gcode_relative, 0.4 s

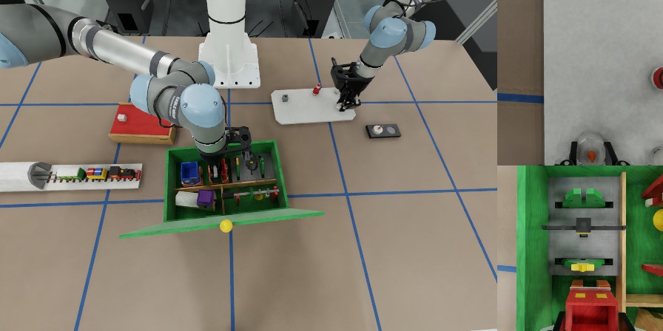R 523 -44 73, -1 1 -100, 100 7 -1, 64. L 244 446 29, 0 0 -100, -100 -5 0, 34. Camera 804 7 707, -41 7 -91, 6 100 5

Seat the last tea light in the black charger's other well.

T1 G91 G1 X-5.7 Y-9.4 Z61.6 A0.4 B-0.2 C-0.4 S37.8
T2 G91 G1 X14.3 Y24.3 Z41.2 A0.0 B0.0 C0.0 S0.0
